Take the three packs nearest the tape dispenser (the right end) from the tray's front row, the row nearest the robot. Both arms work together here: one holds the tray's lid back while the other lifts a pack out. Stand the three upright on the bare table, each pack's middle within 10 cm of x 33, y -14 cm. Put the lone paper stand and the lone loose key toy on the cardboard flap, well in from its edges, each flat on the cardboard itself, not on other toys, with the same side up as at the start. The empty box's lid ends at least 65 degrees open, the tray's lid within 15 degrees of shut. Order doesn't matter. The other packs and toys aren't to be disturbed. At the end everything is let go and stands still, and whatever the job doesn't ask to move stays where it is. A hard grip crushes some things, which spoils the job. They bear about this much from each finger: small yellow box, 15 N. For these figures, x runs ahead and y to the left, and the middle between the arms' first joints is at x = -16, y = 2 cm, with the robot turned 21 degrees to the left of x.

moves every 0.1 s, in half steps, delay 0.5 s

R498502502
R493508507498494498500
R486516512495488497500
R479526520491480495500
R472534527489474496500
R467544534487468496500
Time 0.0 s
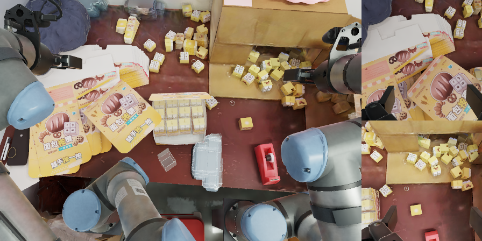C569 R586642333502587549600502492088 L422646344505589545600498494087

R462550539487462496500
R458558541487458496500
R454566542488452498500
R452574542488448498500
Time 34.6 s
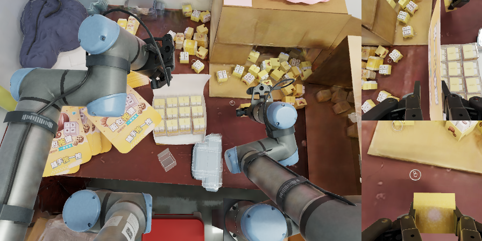C569 R571729352493589545599500514042 L495663350541587529506529404026

R498506514
hold
hold
hold
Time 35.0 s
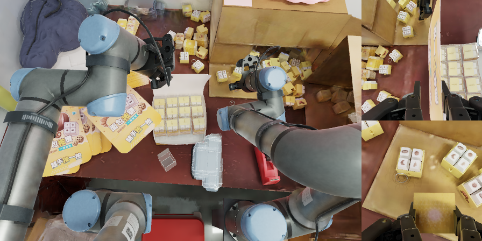C569 R566731379488589544596500528042 L495663350541587529506529404026

R500506500
R500512500
R500516500
R500516500
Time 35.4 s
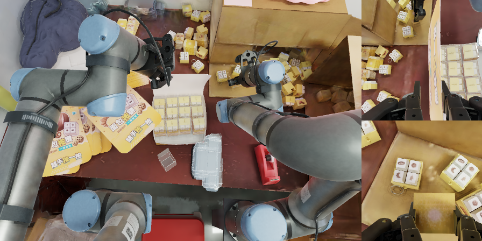C569 R566733386486589543595500531042 L495663350541587529506529404026

R500516498
R500514498
R500514498
R500512498
R500510498
R500510498
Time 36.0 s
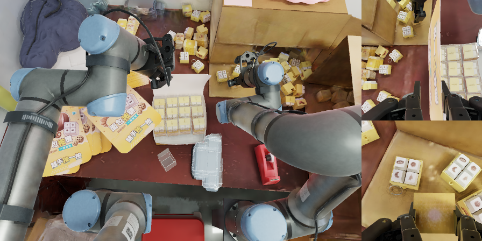C569 R566735386486589543595500531042 L495663350541587529506529404026

R500508498
R500508498
R500506498
R500508500
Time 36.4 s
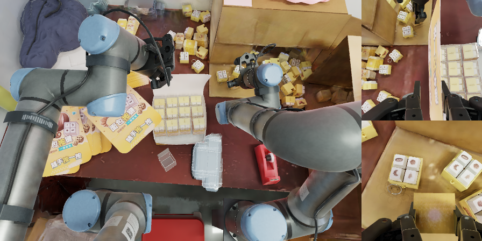C569 R566737386486589543595500531042 L495663350541587529506529404026

R500508498
R500508498
R500508498
R500508500
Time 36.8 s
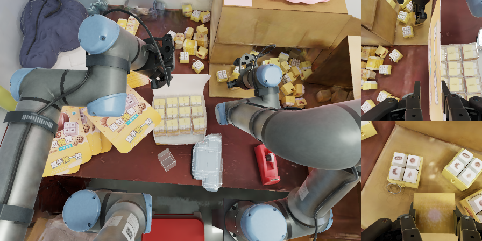C569 R566738386486589543595500531042 L495663350541587529506529404026

R500508498
R500508498
R500508498
R500508500
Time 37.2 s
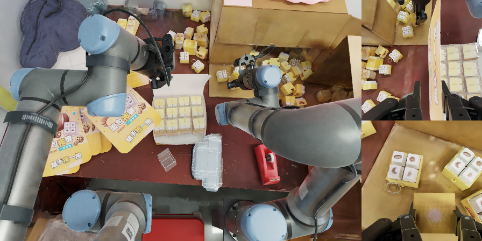C569 R566739386486589543595500531042 L495663350541587529506529404026

R500504498
hold
hold
hold
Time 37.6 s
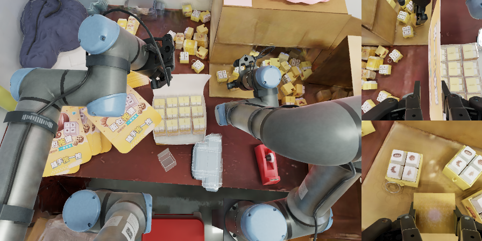C569 R566740386486589543595500531042 L495663350541587529506529404026

R498500500500500502515
R498500500500500502515
R500500500500500500515
hold
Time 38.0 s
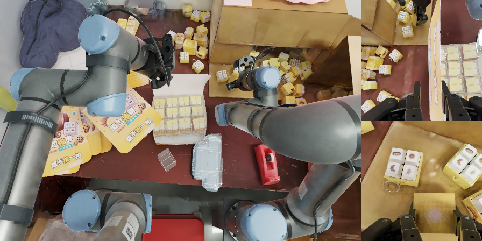C569 R566741386486589543595500531042 L495663350541587529506529404026

hold
hold
hold
hold
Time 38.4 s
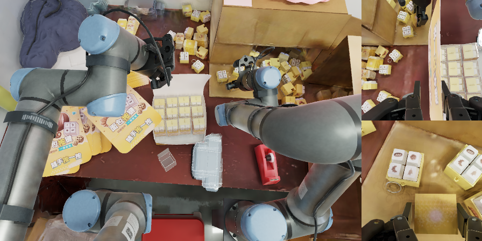C569 R565741386485589543595501531054 L495663350541587529506529404026

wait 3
R500468498
R501436496
R505422479504486497500
R509434466505472495500
R512446451507464493500
R512446449507464493500
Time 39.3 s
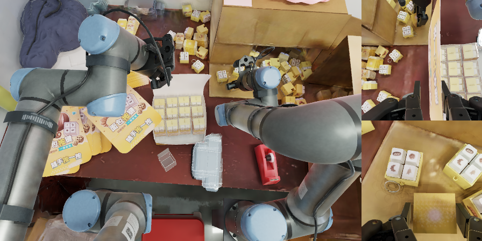C569 R566741385486589543595500531057 L495663350541587529506529404026

R512448447507464493500
R514448447507462493500
R514448447505464491500
R514446447507464491500
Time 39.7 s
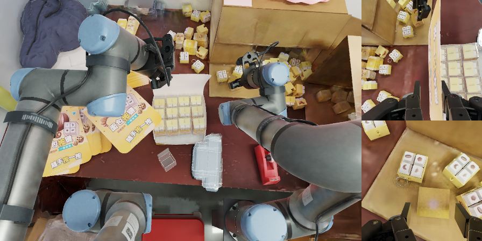C569 R566730382484589543592498538057 L495663350541587529506529404026

R512446447507464493500
R514448447507462493500
R514448447505464493500
R514448447507464491500
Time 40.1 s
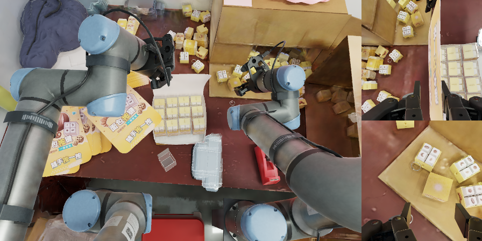C569 R568720372477588542579491561057 L495663350541587529506529404026

R514448449507464493500
R514448447507462493500
R514448447505464493500
R512444449507464493500
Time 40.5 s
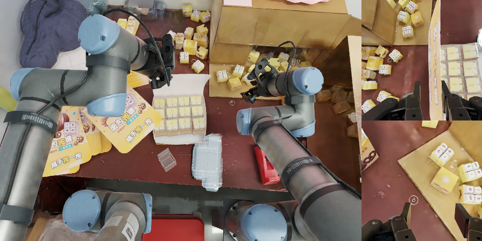C569 R570711363473588540564486575057 L495663350541587529506529404026

R509464470505478495500
R504482487504490497500
hold
hold
